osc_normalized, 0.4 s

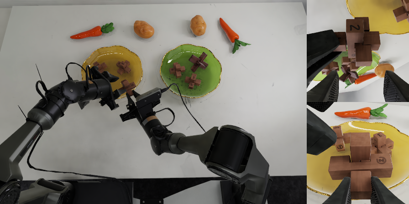R 321 73 105, 83 47 -30, 48 -88 -5, 18. L 329 111 167, 46 -49 -74, 85 47 22, 40. Camera 0 0 850, 37 -1 -93, -2 -100 0

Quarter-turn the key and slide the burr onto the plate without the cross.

[0.000, 0.000, 0.000, -0.003, -0.005, -0.002, 0.94, 0.000, -0.002, -0.004, 0.000, 0.000, 0.000, 0.22]
